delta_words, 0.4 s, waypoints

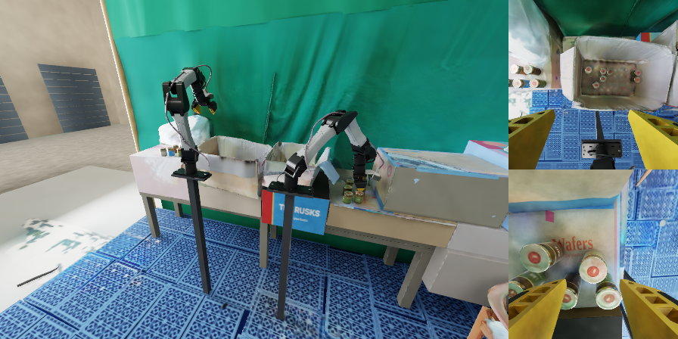R 602 510 981, 18 98 -8, -38 0 -92, 69. L -300 126 1255, 16 88 45, 94 0 -34, 94. Camera 767, 0 38 92, 100 0 0

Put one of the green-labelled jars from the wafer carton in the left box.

R right 4 down 48 tipaway 0 close 1 L right 0
